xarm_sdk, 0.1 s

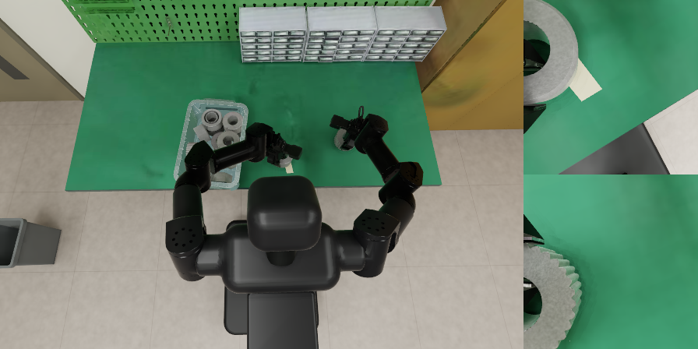R 515 -370 33, 6 15 -99, 92 -39 0, 35. L 432 -52 44, -14 -25 -96, -87 49 0, 33. Camera -34 40 1261, 32 0 -95, -3 -100 -1
right.set_servo_cartesian([514.7, -369.7, 33.1, -179.9, -9.0, 67.1])
right.set_gripper_position(276)
left.set_servo_cartesian([432.4, -51.7, 44.2, -179.8, -16.3, -119.4])
left.set_gripper_position(268)

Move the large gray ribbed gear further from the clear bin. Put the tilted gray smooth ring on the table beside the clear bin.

right.set_servo_cartesian([515.5, -369.7, 32.3, -180.0, -8.9, 67.2])
right.set_gripper_position(125)
left.set_servo_cartesian([433.0, -50.9, 35.9, -179.8, -16.1, -119.4])
left.set_gripper_position(130)
